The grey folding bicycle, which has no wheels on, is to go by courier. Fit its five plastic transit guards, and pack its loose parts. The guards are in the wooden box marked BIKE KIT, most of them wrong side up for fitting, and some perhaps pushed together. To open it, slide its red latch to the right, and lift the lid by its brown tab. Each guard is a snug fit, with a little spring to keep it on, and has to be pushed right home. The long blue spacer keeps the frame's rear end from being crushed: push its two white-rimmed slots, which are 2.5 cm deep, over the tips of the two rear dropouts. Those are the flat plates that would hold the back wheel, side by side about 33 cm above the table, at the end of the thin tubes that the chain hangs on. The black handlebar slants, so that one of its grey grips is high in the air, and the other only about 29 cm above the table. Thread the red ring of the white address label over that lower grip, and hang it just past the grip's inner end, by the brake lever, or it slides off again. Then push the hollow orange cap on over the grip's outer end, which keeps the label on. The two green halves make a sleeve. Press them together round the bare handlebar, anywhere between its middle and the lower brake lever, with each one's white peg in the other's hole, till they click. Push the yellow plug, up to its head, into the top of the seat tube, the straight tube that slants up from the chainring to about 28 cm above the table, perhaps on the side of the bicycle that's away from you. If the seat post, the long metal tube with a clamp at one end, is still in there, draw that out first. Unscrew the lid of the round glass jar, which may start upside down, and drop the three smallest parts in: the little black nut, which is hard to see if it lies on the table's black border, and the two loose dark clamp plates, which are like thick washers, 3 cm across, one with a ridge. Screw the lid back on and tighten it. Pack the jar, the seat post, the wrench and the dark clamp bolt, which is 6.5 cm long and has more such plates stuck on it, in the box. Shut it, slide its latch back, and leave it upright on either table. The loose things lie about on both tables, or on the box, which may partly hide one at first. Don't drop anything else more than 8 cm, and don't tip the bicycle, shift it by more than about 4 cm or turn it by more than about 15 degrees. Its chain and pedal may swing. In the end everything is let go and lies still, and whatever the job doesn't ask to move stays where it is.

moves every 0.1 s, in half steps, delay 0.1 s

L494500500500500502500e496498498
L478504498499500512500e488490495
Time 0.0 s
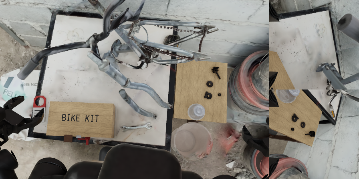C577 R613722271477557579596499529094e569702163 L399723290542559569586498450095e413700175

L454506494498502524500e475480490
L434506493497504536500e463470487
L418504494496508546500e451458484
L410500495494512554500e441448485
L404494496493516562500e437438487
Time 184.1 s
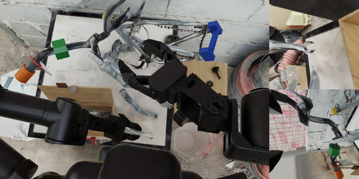C577 R493625304435534568425490435073e614609237 L501722257566574487527493596015e385644271

hold
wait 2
L492504501500502502490e498496498
L465516509503506510490e489488487
L430530523509508519490e476478472
L401536532512508525490e463472455
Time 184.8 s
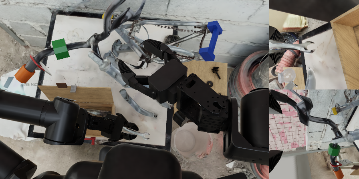C577 R493625304435534568425490435073e614609237 L493725259560579486532492594015e382642267

L381536535512508531490e458474443
L375530534509506533490e457480434
L377522530506504531490e457490430
L386514523504500528490e461500429
L404506517502498524490e469510435
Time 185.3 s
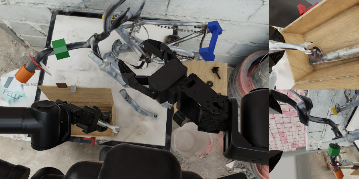C577 R493625304435534568425490435073e614609237 L461733268534593490539496592015e373639253

L429500508501498518490e476516446
L452500504501498512490e483518459
L474500500500498506490e490512475
L490500499e497504490
hold
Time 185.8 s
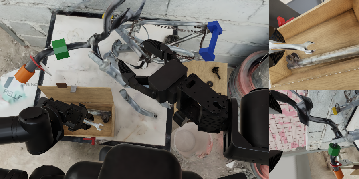C577 R493625304435534568425490435073e614609237 L450733269525596490538500592015e368641243

hold
hold
hold
L500512500
L500522498
L498530494
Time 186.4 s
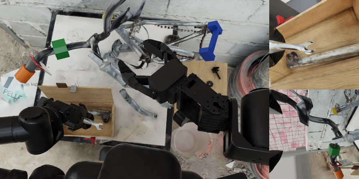C577 R493625304435534568425490435073e614609237 L450734269525596491538499592015e369641244

L498530496
L498530496
L498530496
L498528496
L498528498
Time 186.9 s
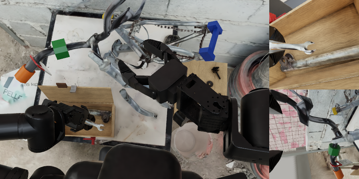C577 R493625304435534568425490435073e614609237 L450742268525596490538499592015e371640249

L498530498
L498530496
L500530496
L500528496
L498528496
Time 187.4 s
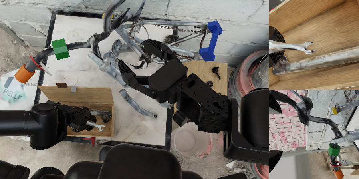C577 R493625304435534568425490435073e614609237 L450749268525596490538499592015e373641254

L498530496500498500490
L500530498
L500530496e516502527
L500526498e516502527
L496526496
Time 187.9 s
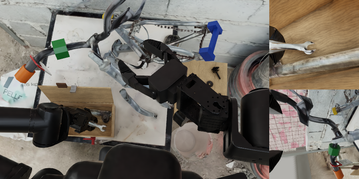C577 R493625304435534568425490435073e614609237 L451756268525596491537499593015e376642258

L498522494
L500518496
L500510500500500502514
L500502500500500502512
L502500500500502500509
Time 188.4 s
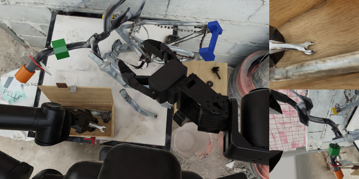C577 R493625304435534568425490435073e614609237 L450759268524597491537500593022e377643261

hold
L500490498
L498480500
L500472502
L500472502
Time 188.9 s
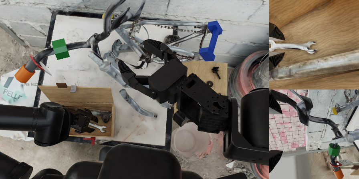C577 R493625304435534568425490435073e614609237 L450756267524597490538500593025e376642260

L502472500
L502472500
L502472500
L502472502
L500472502
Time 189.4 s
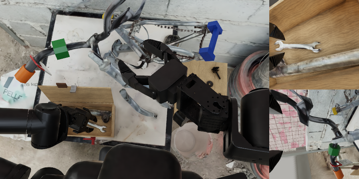C577 R493625304435534568425490435073e614609237 L450749267524597490538500593025e374640255

L500472500
L502472500
L502472502
L502472502
L502472502
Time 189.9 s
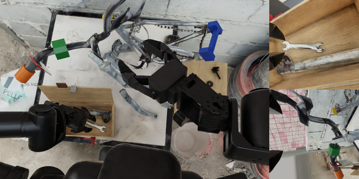C577 R493625304435534568425490435073e614609237 L450742267524597490538500593025e371638250

L502472500500500500512
L502474500500500500512
L502472502502500498522
L502472502502500498517
L502484502500498498511
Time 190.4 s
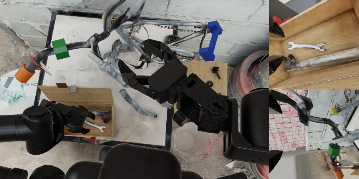C577 R493625304435534568425490435073e614609237 L450735267524597490538500593046e370639246

L502494502
hold
hold
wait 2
R513496509500506502500e504502494
R547486534497520510500e516510479
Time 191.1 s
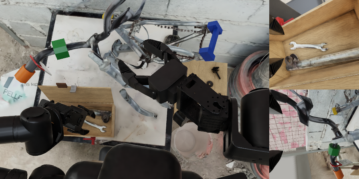C577 R494625305436534569424489436073e615611235 L450735267525596490537500593050e369639245

R595474566494538522500e529522458
R648470586492556531500e539536441
R698476590485568541500e546552427
R733492578480576553500e546570419
R756520560475580560500e541588417
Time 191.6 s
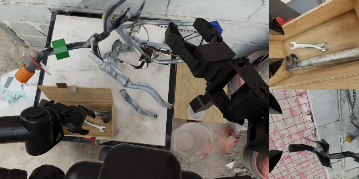C577 R537619326471527592411456485073e623622221 L450735267525596490537500593050e369639245

R756562530469578568500e532604422
R733604502462574573500e521618431
R688642479458564577500e508624444
R631664464456552577500e495630461
R576678456454542581500e485636481
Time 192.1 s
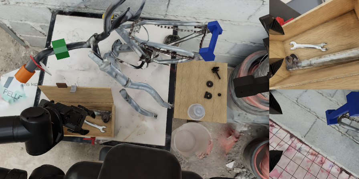C577 R593647325504554584468421552073e628648206 L450735267525596490537500593050e369639245

R515662459456526571500e478616494
R481624464464516555500e476588504
R470588474473510540500e479564506
R475550486486504525500e486538505
R486518495495500510500e494514502
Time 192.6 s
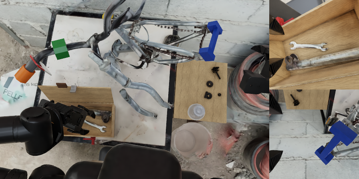C577 R592677317485574565512436576073e624671204 L450735267525596490537500593050e369639245

R496502500
R500500500
hold
hold
R513508507500506506500e496510502
R548536526498526522500e483538507
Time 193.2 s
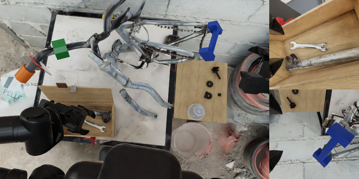C577 R592678317484574565514436576073e621676206 L450735267525596490537500593050e369639245

R585584547493550544500e465570517
R594640554485564557500e447592532
R572692550477570562500e428602547
R525728538467566560500e413600559
R470734526462556553500e406584569
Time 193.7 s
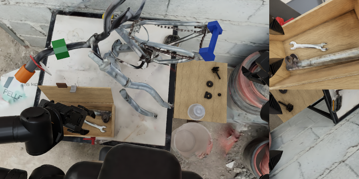C577 R611718328486578561577470556073e608693214 L450735267525596490537500593050e369639245

R429706514463542541500e410564567
R419654506468528528500e427542556
R440590501479514514500e453522536
R476532502492506503500e481508517
R498504502
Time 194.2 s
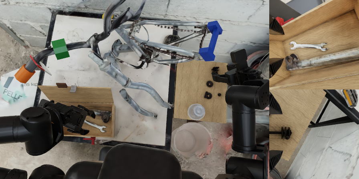C577 R597752330480586546592500539073e592706225 L450735267525596490537500593050e369639245

hold
hold
hold
R502508504502500500486
R502518506502500500486
R498526504500500502483
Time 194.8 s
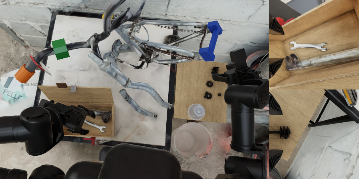C577 R597753331481586547592499539063e591706226 L450735267525596490537500593050e369639245

R498526506500500502490
R497522508500500500495
R495522508
R493520511
R493522511
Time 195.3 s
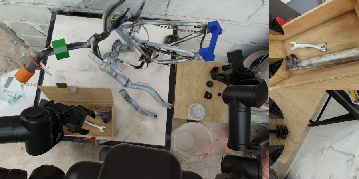C577 R597759333481586547592500539054e589707227 L450735267525596490537500593050e369639245

R493520511
R493520509
R496512506
R498506502500500502460
R498500502500500500460
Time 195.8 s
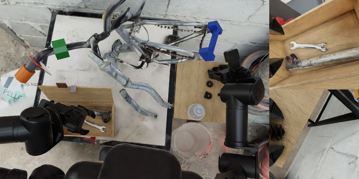C577 R596763334480586547592500539045e587708228 L450735267525596490537500593050e369639245

R500500502500500500460
R498502500500500500467
R498502498500500500467
R498502500500500500467
R500492500
R500482500
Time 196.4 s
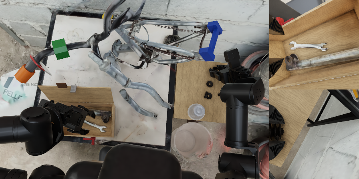C577 R596762335480586547592500538034e587707229 L450735267525596490537500593050e369639245

R500474500
R502468504
R500470504
R500470502
R500470502
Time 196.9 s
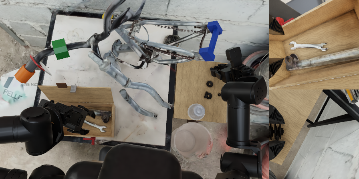C577 R595756334480586547592501538034e589706229 L450735267525596490537500593050e369639245

R502470504
R502480504
R502490502
hold
hold
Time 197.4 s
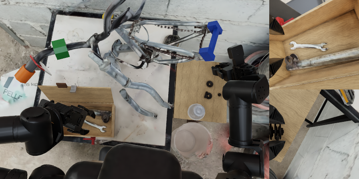C577 R596753335480586547592500539034e590706230 L450735267525596490537500593050e369638245

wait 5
L497486510500502502500e505488508
L495450532497508508500e512462521
L500402556495512510500e522434530
L511366563497514508500e528418526
L518362552501516508500e529420516
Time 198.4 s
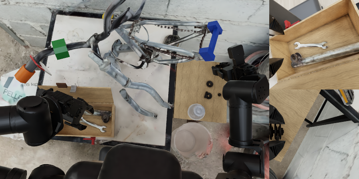C577 R596753335480586547592500539034e590705230 L450717273519597482544509590050e372630248

L518400531504512504500e521444510
L509458515504506500500e510476501
L502492506
hold
hold
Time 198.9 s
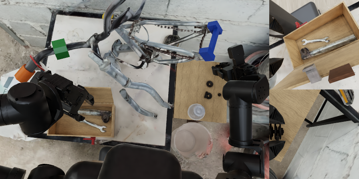C577 R596753335480586547592500539034e590705230 L453705278516597483548508587050e376620250

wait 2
L499494508500498502500e506492504
L499474534502492504500e517474513
L509446569507488509500e534452525
L527418592511486509500e553436536
L555394593514486503500e569426540
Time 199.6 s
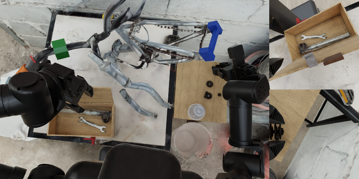C577 R596753335480586547592500539034e590705230 L455695289512598487541507591050e383611255

L586376583512488499500e581424536
L616366561511492493500e595428538
L638368529507496489500e598438532
L644380499501502486500e596448526
L636400477497506486500e587460519
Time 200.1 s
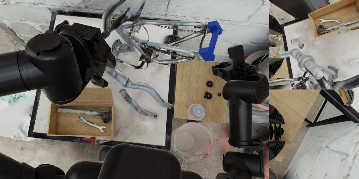C577 R596753335480586547592500539034e590705230 L484662300519598493535500594050e404595263

L607424470495506488500e565474513
L566454477497504492500e540486507
L525484490e514496503
L506498496
hold
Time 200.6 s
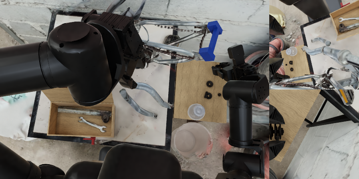C577 R596753335480586547592500539034e590706229 L499652296524596490538500593050e415590265

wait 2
R494498500502498500490e500500496
R478490494504488500490e505502484
R455480484510476501490e511504467
R430470470514466501490e514506447
R405464452516456501490e517504435
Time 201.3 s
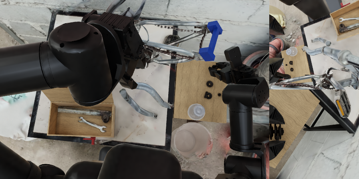C577 R587748332472583549585498553034e593706223 L499652295525596490538500593050e415590265

R381454436518448503490e522500427
R362446415518442505490e522494422
R348438392517438507490e522488420
R342434371517436507490e522482420
R345432355517436509490e522478423
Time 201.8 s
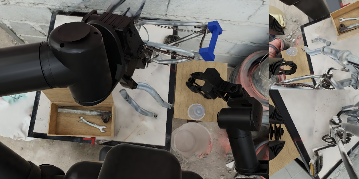C577 R550733308443573539546489588034e598704204 L499652295525596490538500593050e415590265

R355430348513440511490e521474431
R377434352509446513490e519474443
R400438368509454513490e514476455
R430452398507466509490e511482467
R459472437504480504490e505490482
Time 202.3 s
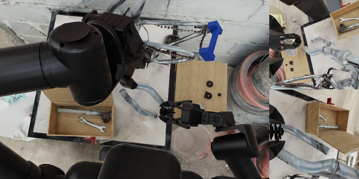C577 R520717274424563514504483598034e602699191 L499652295525596490538500593050e415590265

R484490475502492502490e502496494
R494498494
hold
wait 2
R498500504e498504504
R487502509498500504490e491512511
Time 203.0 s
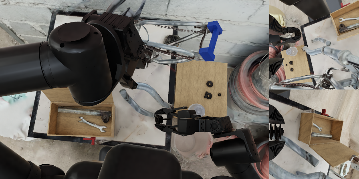C577 R517716270423562512501482598034e602699190 L499652295525596490538500593050e415590265

R475504516497500508490e482522523
R460506521497498510490e475530532
R444504526497496512490e466536545
R428504528497494512490e459540559
R410502527497490512490e452540570
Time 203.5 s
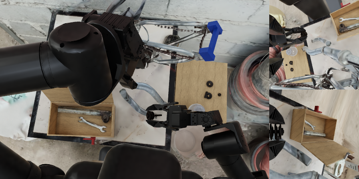C577 R505717276417556508500485599034e595705200 L499652295525596490538500593050e415590265

R394500522497484512490e445538584
R381498513499480508490e440532594
R371498502502476502490e438522601
R366498489504472498490e435512607
R369502478507468492490e433500609
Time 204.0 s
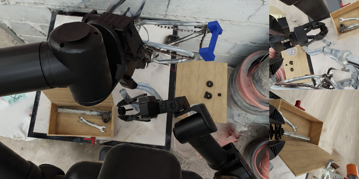C577 R474717278415551493482484597034e580711222 L499652295525596490538500593050e415590265

R376510466511466487490e433488607
R387518459515466483490e436476603
R403528456518468479490e438468595
R423538460520470475490e441462588
R441544465522474474490e446458578
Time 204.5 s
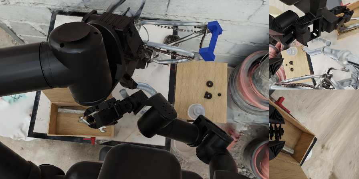C577 R447722268429566477452478585034e564706247 L499652295525596490538500593050e415590265

R458548475524478474490e453458566
R473546484522480476490e460460553
R485542491520486479490e467466542
R492532497515490485490e478474530
R496518500509494491490e487484517
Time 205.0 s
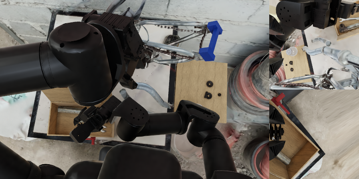C577 R440732263446582481435474572034e555698260 L499652295525596490538500593050e415590265

R498506504e493492508
hold
hold
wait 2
R500512500
R500524500
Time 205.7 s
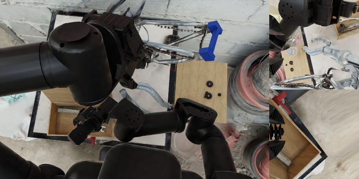C577 R440734264448583482434474571034e553697261 L499652295525596490538500593050e415590265

R502528500
R502528500
R500528500
R500530500
R502530500
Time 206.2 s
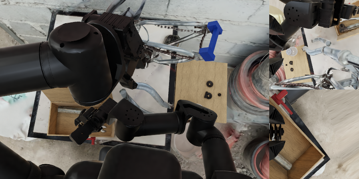C577 R440741264448583482434474571034e554698259 L499652295525596490538500593050e415590265

R502530500
R502528500e506500500
R502528500e506498500
R502528504
R502530502
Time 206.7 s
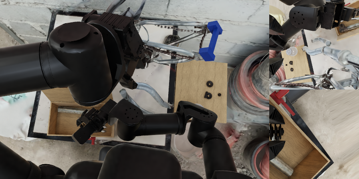C577 R440748264448583482434474571034e555699258 L499652295525596490538500593050e415590265

R502530500
R500528498
R500528500
R500530500
R502526500
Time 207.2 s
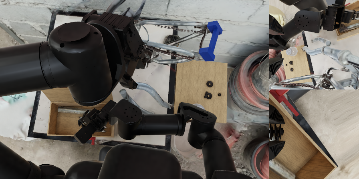C577 R440755265448583482434474571034e555700257 L499652295525596490538500593050e415590265

R502524498
R500520500
R500518500
R500508500500500500514
R500502498500500500512
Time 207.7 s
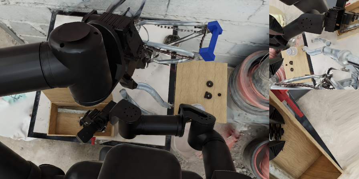C577 R440759265448584482434475571035e555701256 L499652295525596490538500593050e415590265

R498500498500500502510
hold
R500490498
R500478500
R500472500
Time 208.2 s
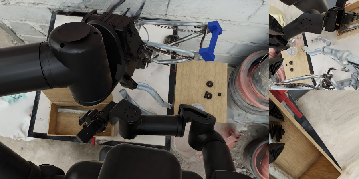C577 R440758264448583482435474571045e555701256 L499652295525596490538500593050e415590265

R498470500
R500470500
R500470500
R498470500
R498472500
